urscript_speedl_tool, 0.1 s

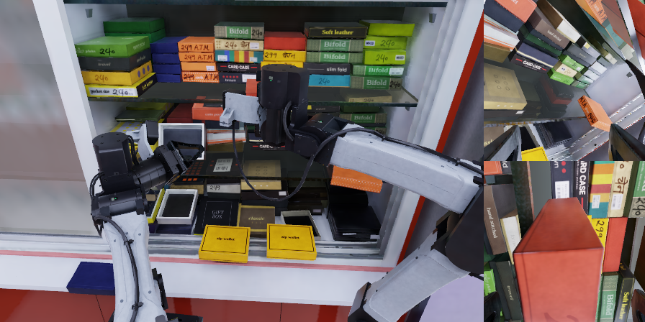R 63 205 653, 2 0 100, 0 -100 0, 90. L -109 321 598, 70 -1 72, 50 -71 -49, 59. Camera 664, 0 49 87, 100 0 0

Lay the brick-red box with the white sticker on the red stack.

speedl(in_tool([0.000, 0.000, 0.000, 0.00, 0.00, 0.00]), a=5) # right
rq_move(22) # right
speedl(in_tool([0.000, 0.000, 0.000, 0.00, 0.00, 0.00]), a=5) # left
rq_move(100) # left
